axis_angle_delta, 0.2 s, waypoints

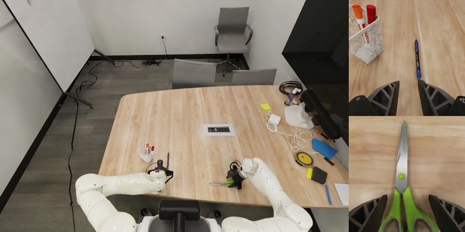R 371 -327 19, -1 34 -94, 100 4 1, 54. L 413 114 107, 64 -1 -77, -1 -100 0, 25. Camera -84 2 1196, 66 3 -75, 3 -100 -2

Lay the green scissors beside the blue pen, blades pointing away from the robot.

right position: -0.1 0.1 -0.3; rotation: 0.05 0.83 0.56 0.3; gripper: 5.4
left position: 0.0 0.2 0.5; rotation: -0.12 -0.87 0.47 0.3; gripper: 2.6
